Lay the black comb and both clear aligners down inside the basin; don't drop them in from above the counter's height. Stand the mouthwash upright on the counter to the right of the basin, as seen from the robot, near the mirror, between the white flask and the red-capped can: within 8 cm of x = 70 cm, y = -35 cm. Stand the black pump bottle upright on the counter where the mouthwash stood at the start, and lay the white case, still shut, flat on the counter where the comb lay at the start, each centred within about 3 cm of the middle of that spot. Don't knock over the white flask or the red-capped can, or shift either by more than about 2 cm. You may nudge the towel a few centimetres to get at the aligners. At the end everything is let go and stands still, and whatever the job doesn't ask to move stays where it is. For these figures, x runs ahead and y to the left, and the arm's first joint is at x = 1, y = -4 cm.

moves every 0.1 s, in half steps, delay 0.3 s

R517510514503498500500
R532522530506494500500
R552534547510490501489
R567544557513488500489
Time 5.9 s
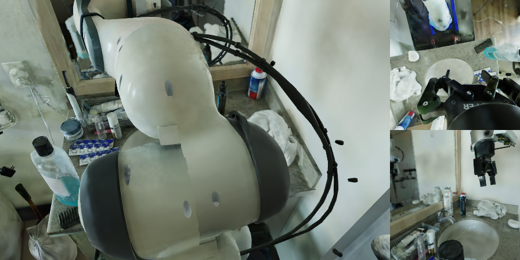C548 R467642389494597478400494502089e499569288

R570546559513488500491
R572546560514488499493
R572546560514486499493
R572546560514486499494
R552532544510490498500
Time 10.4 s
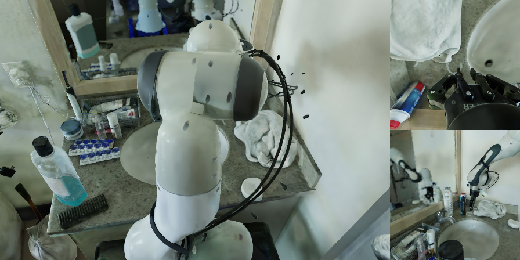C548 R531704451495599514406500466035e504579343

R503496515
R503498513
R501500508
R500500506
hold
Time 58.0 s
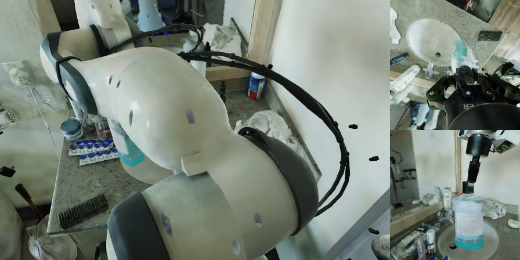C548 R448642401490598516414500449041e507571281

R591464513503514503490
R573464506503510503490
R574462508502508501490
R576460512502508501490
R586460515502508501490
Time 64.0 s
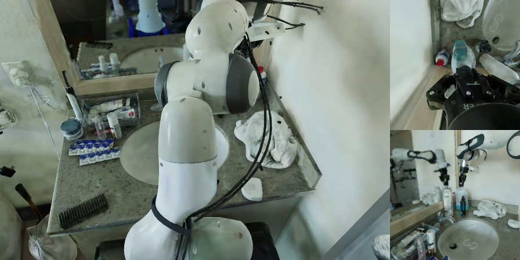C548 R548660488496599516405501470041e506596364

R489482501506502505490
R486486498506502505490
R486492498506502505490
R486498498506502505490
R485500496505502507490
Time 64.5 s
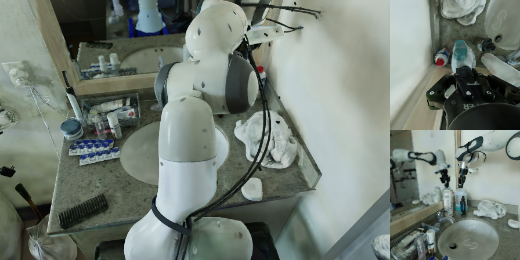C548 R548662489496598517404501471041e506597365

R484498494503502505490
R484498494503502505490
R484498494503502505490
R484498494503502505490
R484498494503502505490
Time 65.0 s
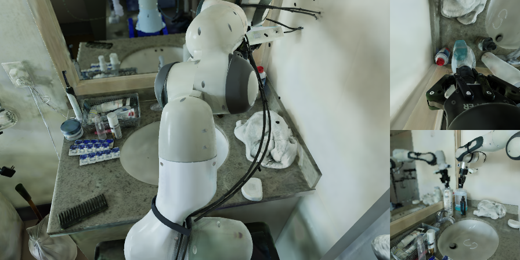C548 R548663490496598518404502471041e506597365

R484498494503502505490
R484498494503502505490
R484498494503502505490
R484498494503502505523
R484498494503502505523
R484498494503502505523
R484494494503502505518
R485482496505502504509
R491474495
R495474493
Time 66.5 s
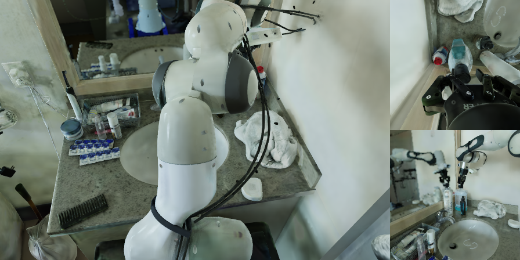C548 R546662489494598521404500472065e506595363

R501478498
R505452494
R493420471497506500500
R481394445497510500500
R464414425494518500500
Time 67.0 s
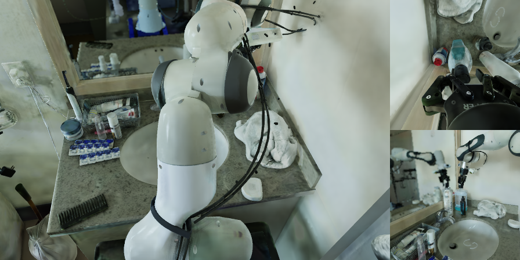C548 R546662488494598520404500472065e505594361

R450446411493522499500
R439480402490526499500
R452502420491520498500
R455508423494520498507
R458510423495522496507
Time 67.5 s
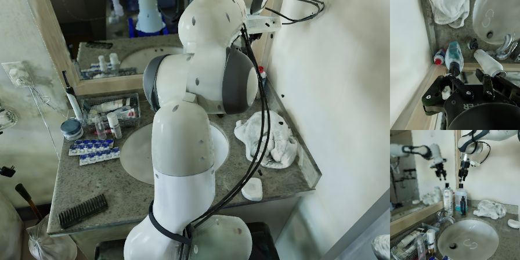C548 R541648481495598520402499482065e503586353

R453508416495524496505
R461502431497518497500
R457500430497520497500
R457500427498522496500
R452502420498526496500
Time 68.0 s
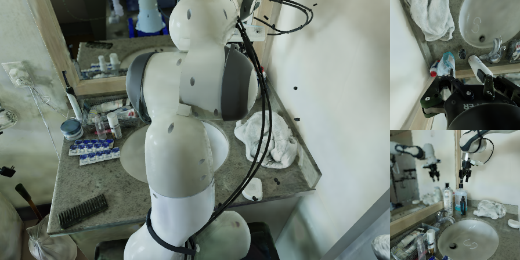C548 R531650467497599516400498497072e499578341

R462498437500518497500
R457498436500518497505
R456498434501520496505
R450500429500524494500
R458496444501518496500
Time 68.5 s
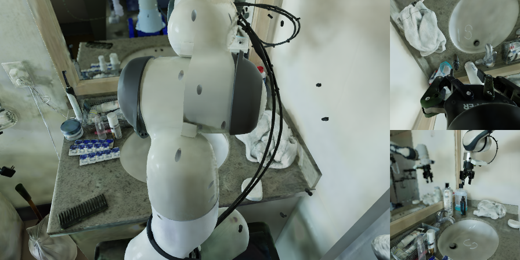C548 R521652455499599513401497511072e500572328

R457496443501518496500
R456498440501518496500
R450502435501522496500
R462498449501516496500
R460500448502516494500
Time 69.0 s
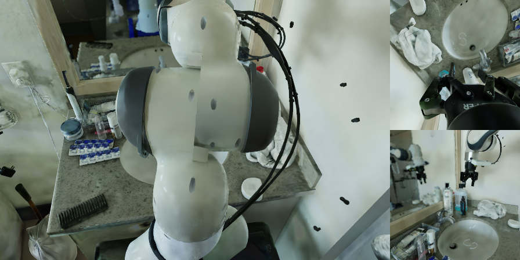C548 R511654444500599510403497524076e502570318

R458500447502518494500
R451504443502520494500
R462500455502514494500
R459502455504514495500
R459504452504516495500
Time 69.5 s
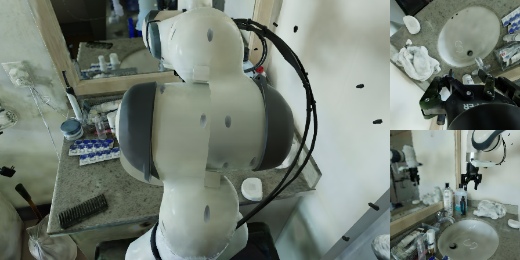C548 R501657432501600508407498535076e505569309

R452506449502518494500
R462502461502514494500
R460502461504514495500
R458506460504514495500
R450510453504516495500
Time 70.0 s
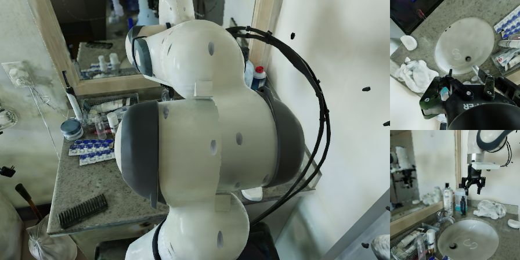C548 R490661422501600506411498545076e506568301

R461506465504512495500
R457506464504512495505
R454508461504514495505
R445510457503516497500
R455506467504512498500
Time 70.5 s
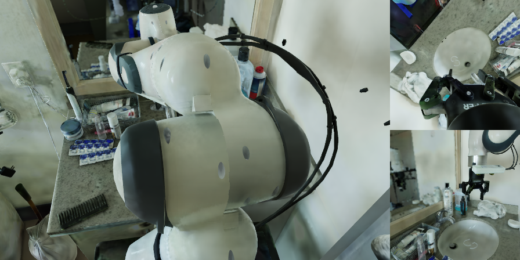C548 R480665412501600505415499552077e506569296

R450506466503512500500
R447508463504514501500
R438512456503516500500
R449506468503512500500
R446506465503512500500
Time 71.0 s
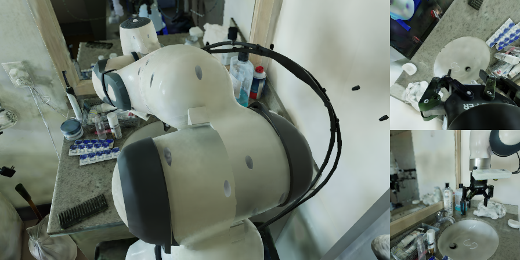C548 R470669403503600504419500559081e507569292

R443508462502514501500
R435512456502516501500
R449506468502512501500
R445508467504512501500
R441508464503514503500
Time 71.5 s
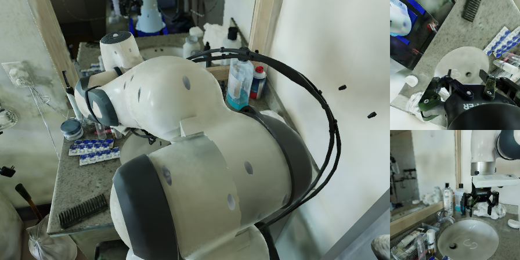C548 R459674394503600503424500565081e506569289

R432512456502516501500
R446508468502512501500
R443508468502512501500
R440510465502514501500
R430514459502516501500
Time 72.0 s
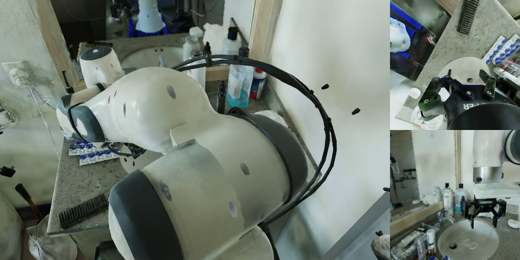C548 R449678385502600502430500571081e506570288

R440510468502512501500
R437512466502512501500
R433516465502514501500
R424520460499516502500
R436516470500512500500
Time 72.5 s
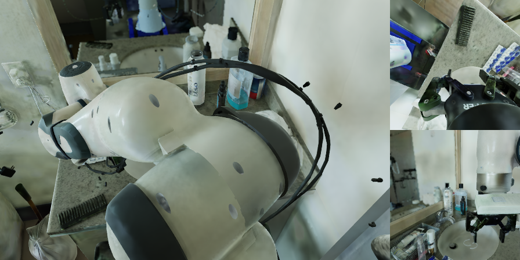C548 R439682376501600501436500577081e505570287

R434522470499512502500
R431530471499512502500
R422538463499512502500
R435530472499508502500
R437538473497506500500
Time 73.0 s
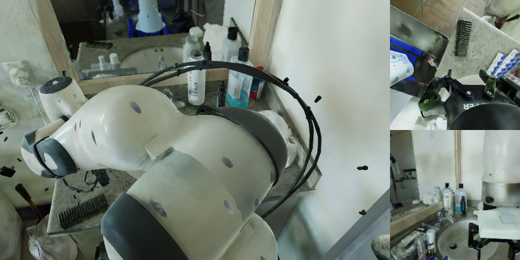C548 R429686367501600501443499582081e503569288

R441542477497506500500
R441546480
R444544482499504502500
R452536486
R458530491
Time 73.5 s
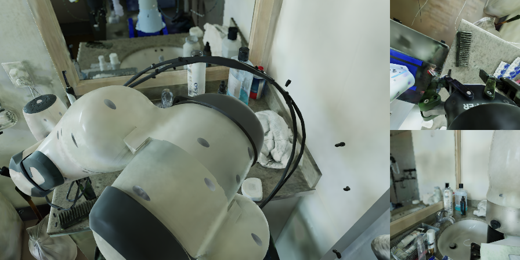C548 R420693360501600501447499585081e498569292

R463524495
R466520497
R469518500
R469516500
R472516500
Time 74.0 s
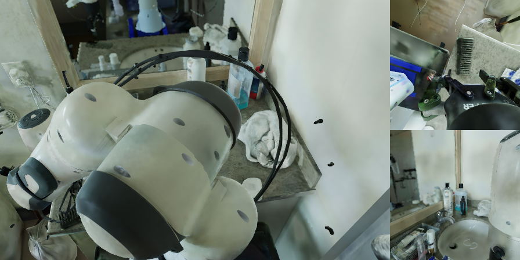C548 R416700357500600501449499586081e493568297

R472516500
R473512501
R475508505
R478502508
R479500509
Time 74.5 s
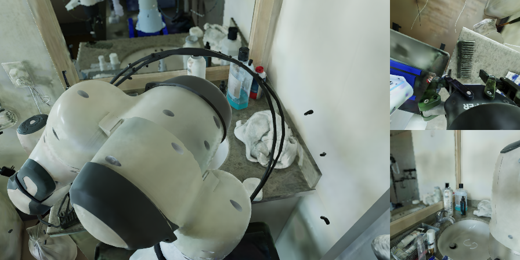C548 R414704355500600500449500586081e491568299

R479498509
R479498509
R481498507
R485498508
R491498508
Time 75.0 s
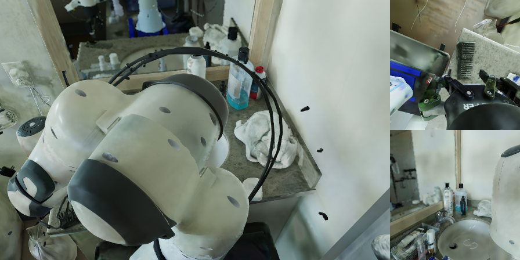C548 R413704355500600500449500586081e490568300

R496500507
R502500504
hold
R504498498
R503498497
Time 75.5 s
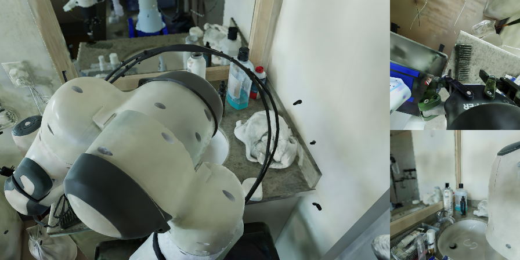C548 R410704356499600501448499586081e489568302

R503498497
R504498498
R503498500
R503498500
R503498500
R503498500
R503498500
R503498500
R503498500
R503496500
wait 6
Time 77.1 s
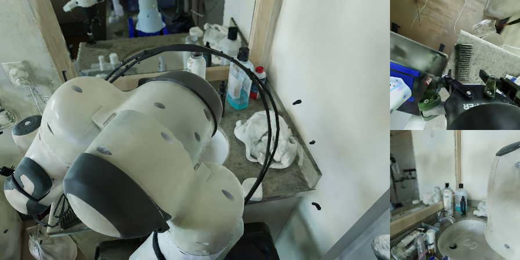C548 R411704356500600501448500586081e489568302

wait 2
R498524499
R496544499
R493544499
R489556501
R483558501
R483558501
R483554499
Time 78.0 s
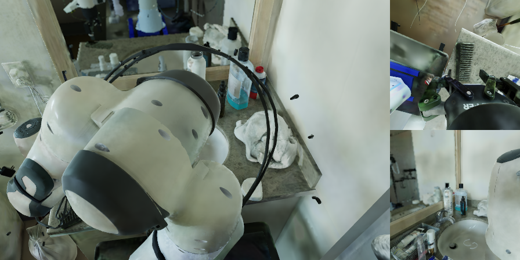C548 R412707356501600501448500585081e488569303

R483544499
R484538500
R484534500
R484532500
R484534500
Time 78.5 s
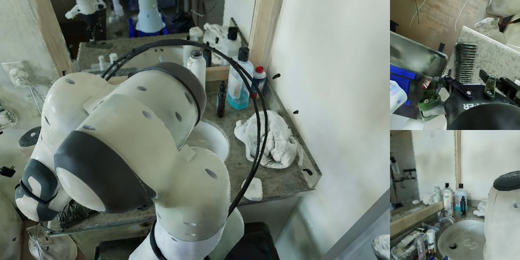C548 R411714356501600500448500585081e483570309

R484532500
R487528500
R487522500
R487516500
R486514501
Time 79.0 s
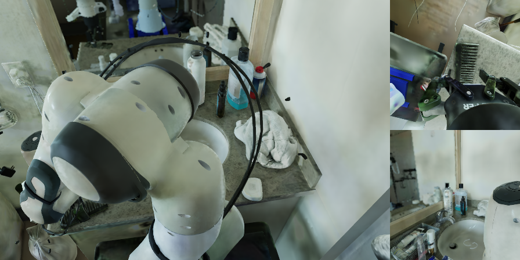C548 R411717356502600501448500585081e481570313

R486512501
R488512498
R491510498
R494504500
R496500502
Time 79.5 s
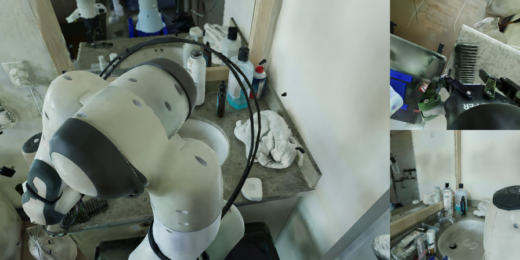C548 R410719356500600501448500585081e480571314

R497498503
R499496502
hold
hold
hold
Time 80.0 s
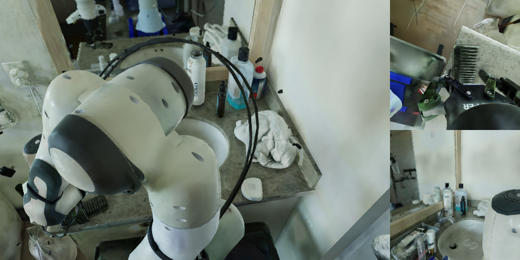C548 R409720356500600500448499586081e479571316

hold
R501498498498502499460
R501498498498502499460
R501498498498502499460
R501500498498502499460
R504502498498502499460
R504502498498500499460
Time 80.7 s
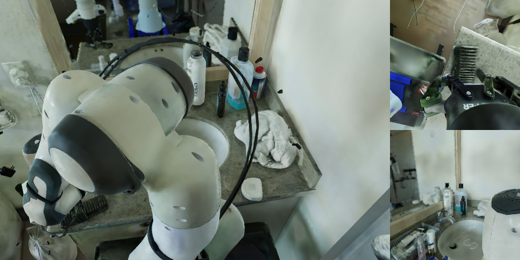C548 R409720356500600501448499586065e479571316

R503502497498500499460
hold
hold
hold
hold
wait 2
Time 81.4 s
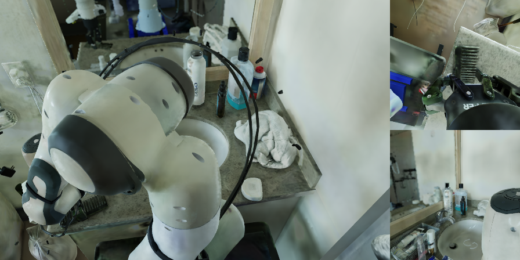C548 R409720356500600500449500586061e480571315

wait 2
R503478503
R508452506
R533428533500488503490
R554406561502480504490
R569418579505474507490
R577440586505472507490
R581464578504470508490
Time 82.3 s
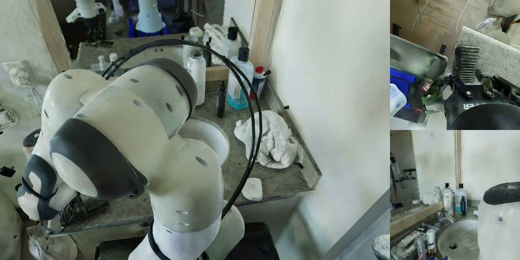C548 R411716356501600497448504585061e481570313

R562480554503476505490
R560486553502476504490
R562486554502474504490
R568486565502472507490
R556486555503478505490
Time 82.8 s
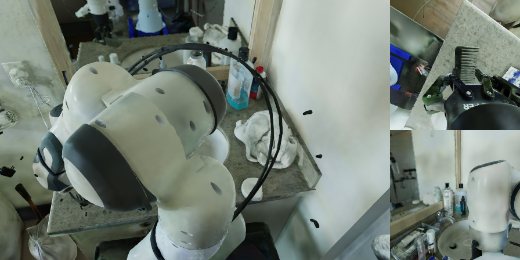C548 R424709370499600496436503577061e488569308

R557486556503478505490
R559486557502474504490
R565486565500472506490
R552486557502478504490
R552486562502478504490
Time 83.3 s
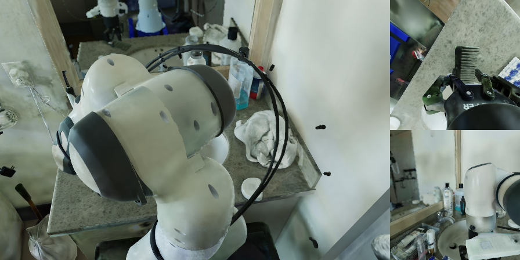C548 R434709379497600494426502567061e490569310

R551488567500474506490
R559490576500470506490
R550494565500476503490
R551498567500476503490
R553502571500474503490
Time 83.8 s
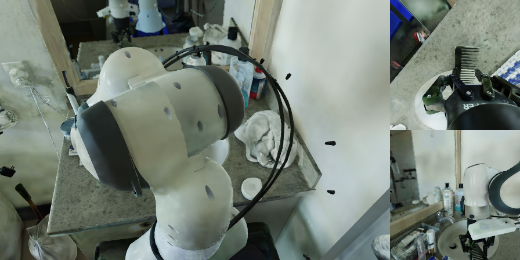C548 R445708388496600492417501556061e492569312

R561504577500470503490
R551504567500476503490
R550518565500476503490
R550532565500474503490
R551546569500472503490
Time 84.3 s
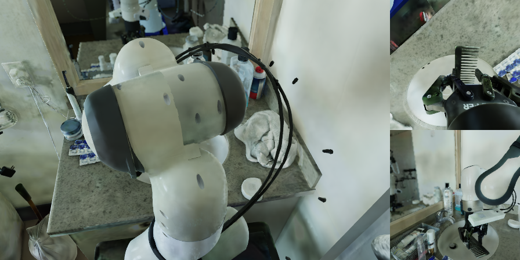C548 R456709398494599490410500543061e492570318

R541538560502478501490
R532552558503480503490
R526564556503480503490
R526576556505478504490
R521562549506482502490
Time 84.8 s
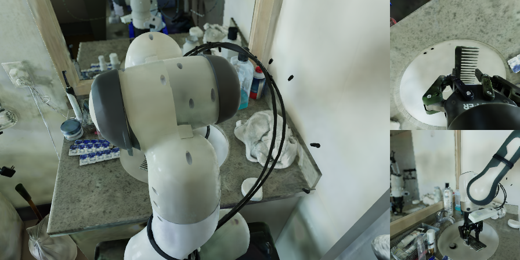C548 R465715406495599486405499531061e491573329

R521568549506484502490
R519572549506484502490
R520582551506482502490
R515566547506484502490
R512566544506486502490
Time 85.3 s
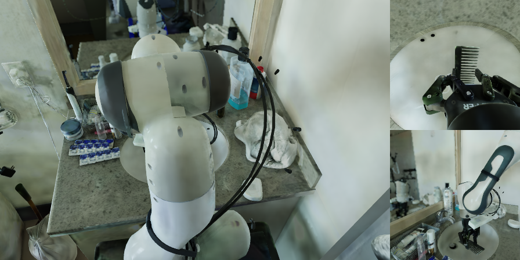C548 R469728410495598483402499521061e489578341

R509558542507488504490
R508552540507490504490
R506546539507490504490
R506538536507492504490
R501530533507494504490
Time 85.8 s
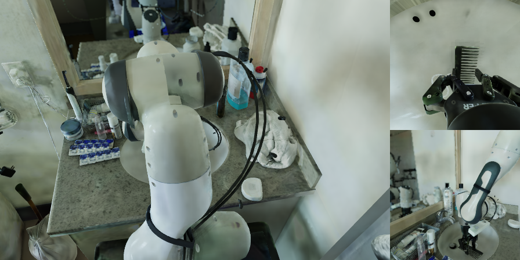C548 R472741413496598482401498513061e487585352

R500522531509494502490
R498518530509496502490
R497516529509496502490
R498514527509496502490
R499516526509496502490
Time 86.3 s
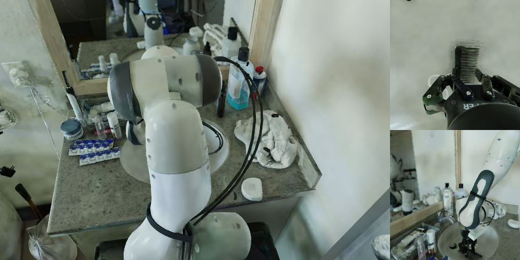C548 R473748415496598481401498510061e487590358

R501510527510498503490
R499504526510498503490
R501502524509498502490
R499500523509498502515
R498500522509498502515
